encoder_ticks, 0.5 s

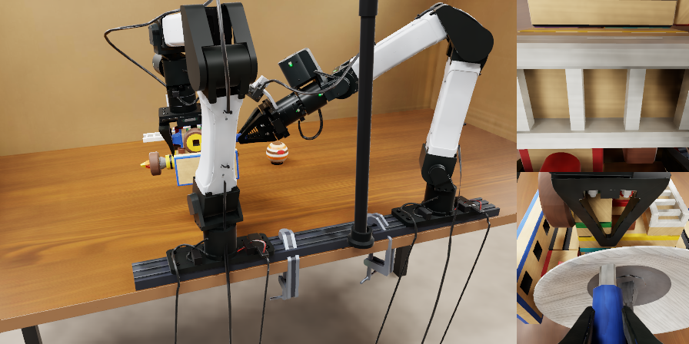R joints 58 85 50 4 -19 -12, 177 147 187, 14 87 -48, 99 -16 -1, 17. L joints 8 75 66 -82 3 14, 196 264 169, 0 -6 -100, -14 -99 6, 63. Camera -722 420 517, 87 -30 -40, -33 -95 -1
2704,3013,2618,2098,1827,1911,17,2137,2897,2801,1117,2083,2212,63

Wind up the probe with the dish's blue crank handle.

2757,3055,2474,2241,1884,1941,0,2131,2896,2808,1097,2103,2221,23
